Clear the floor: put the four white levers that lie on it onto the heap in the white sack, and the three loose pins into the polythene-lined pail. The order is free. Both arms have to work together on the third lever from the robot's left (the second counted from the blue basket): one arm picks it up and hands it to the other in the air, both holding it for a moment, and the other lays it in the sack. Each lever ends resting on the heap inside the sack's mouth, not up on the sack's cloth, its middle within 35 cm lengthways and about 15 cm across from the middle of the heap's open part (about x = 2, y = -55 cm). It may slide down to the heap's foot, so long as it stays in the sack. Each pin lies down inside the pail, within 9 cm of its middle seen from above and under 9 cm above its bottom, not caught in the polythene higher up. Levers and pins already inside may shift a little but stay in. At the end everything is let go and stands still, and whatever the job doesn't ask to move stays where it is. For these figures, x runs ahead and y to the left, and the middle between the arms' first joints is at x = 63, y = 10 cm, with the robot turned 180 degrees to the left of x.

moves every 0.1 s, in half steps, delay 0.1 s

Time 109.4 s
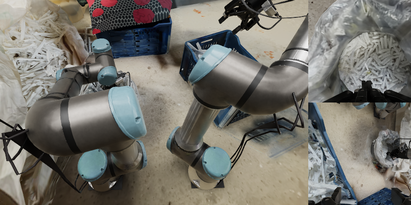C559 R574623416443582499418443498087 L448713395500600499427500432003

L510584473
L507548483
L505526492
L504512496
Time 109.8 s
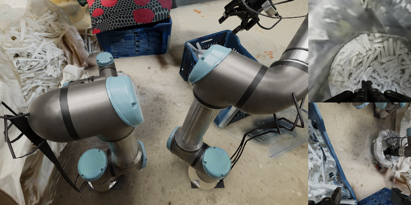C559 R574623416443582499418443498087 L449725391500600499427500432003

L502506498
hold
hold
hold
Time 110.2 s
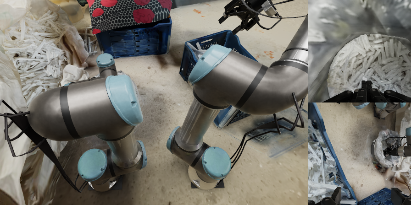C559 R574623416443582499418443498087 L449726391500600499427500432003

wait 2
L500500500502500500524
L500498500502500500524
L500498500502500500524
L500498502500500500524
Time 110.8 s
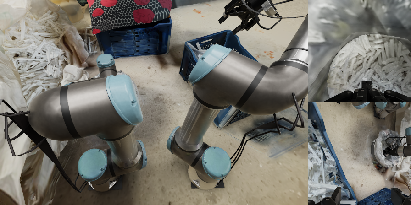C559 R574623416443582499418443498087 L449726391500600500427500432007

L500476502500500500516
L500454502
L500414502
L500380500
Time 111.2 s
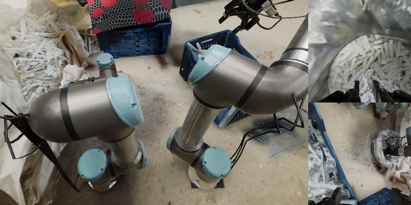C559 R574623416443582499418443498087 L450724391500600500426500432027

L500350500
L500330500
L497326512502506502500
L494326527502510502500
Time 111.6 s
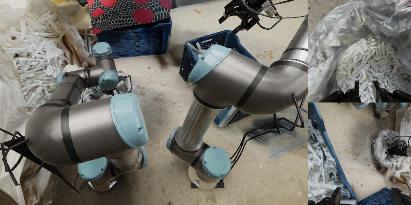C559 R574623416443582499418443498087 L449708391500600500426500432027

L488346553506526503500
L484364574508540503500
L480384594510550503500
L477400606510558505500
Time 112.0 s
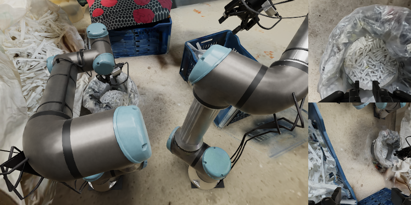C559 R574623416443582499418443498087 L448689396499600502421501439027

L475410614512562505500
L476414618512564505500
L475422614512560505500
L477428608510556503500
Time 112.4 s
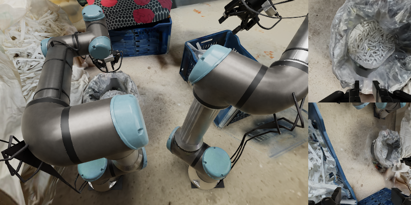C559 R574623416443582499418443498087 L445678409499600507408502461027

L481442588508546503500
L484452572506538503500
L490468549504526502500
L492482531502516502500
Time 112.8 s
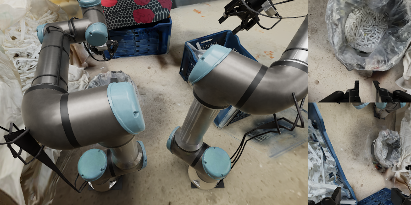C559 R574623416443582499418443498087 L443670421499599512402502480027

L495490516502508500500
L497496508
L498500504
hold
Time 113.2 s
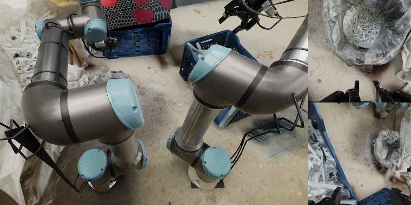C559 R574623416443582499418443498087 L442668423500599513401501485027

hold
L493512515500504500500
L478542548500512500500
L454590594504526502500
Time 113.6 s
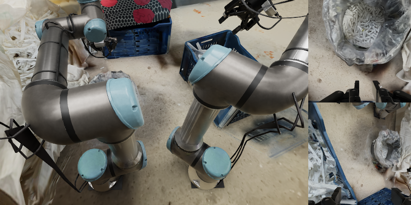C559 R574623416443582499418443498087 L442669424500599513401502486027

L427648640506540502500
L404704672510552503500
L419674641508544501500
L409706644510550503500
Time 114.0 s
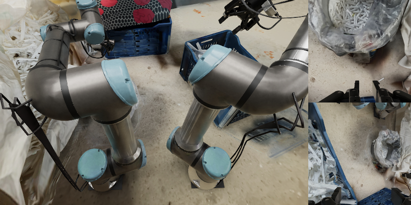C559 R574623416443582499418443498087 L434683439501599515400501500027

L405728634510552503500
L424686603508542503500
L421698595510544505500
L430686576508540505500
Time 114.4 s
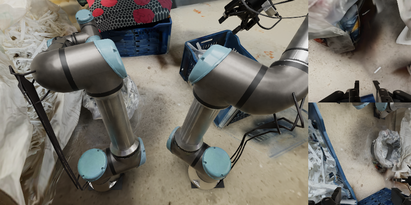C559 R574623416443582499418443498087 L424708455504598519402500520027

L443658559508534503500
L459616539506524503500
L476572522504514502500
L489538511502508502500
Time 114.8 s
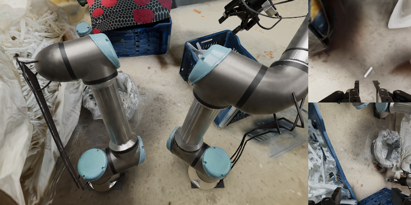C559 R574623416443582499418443498087 L417727463505598522406497534027

L494518504
L498508502
L500504500
hold
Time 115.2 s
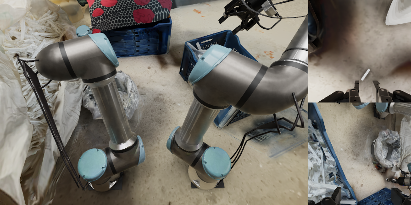C559 R574623416443582499418443498087 L415730464505597522407496536027

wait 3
L502508500
L504524502
L506534502
L506530502
